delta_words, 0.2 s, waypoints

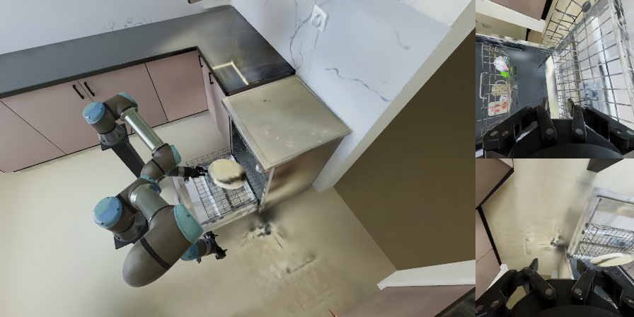R -89 1223 228, 39 88 27, -56 0 83, 87. L -250 1439 781, 87 46 19, -45 89 -9, 49. Camera 1681, 0 84 54, 100 0 0

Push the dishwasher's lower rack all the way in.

R right 0 tipaway 0 open 1 L left 45 up 7 away 1 tipnear 1 cw 2 tipleft 10 close 24
